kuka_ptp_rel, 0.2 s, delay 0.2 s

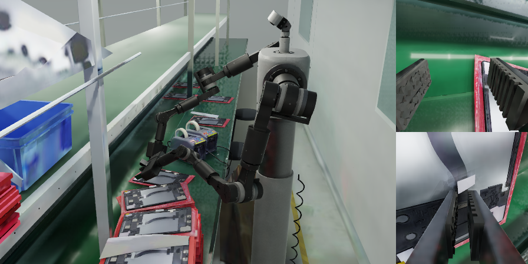R joints -29 90 9 -35 86 51 -136, 624 -43 37, 13 44 -89, 27 85 46, 9. L joints -101 -89 143 -89 26 50 -64, 644 118 95, 77 -29 -57, -15 -95 28, 50. Camera 125 1767 930, 13 -93 -34, -99 -14 0

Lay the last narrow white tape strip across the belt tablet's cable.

R: PTP_REL {A1 -0.17, A2 -0.10, A3 -0.04, A4 -0.08, A5 -0.04, A6 -0.26, A7 0.02}
R: GRIP(16.6)
L: GRIP(47.8)
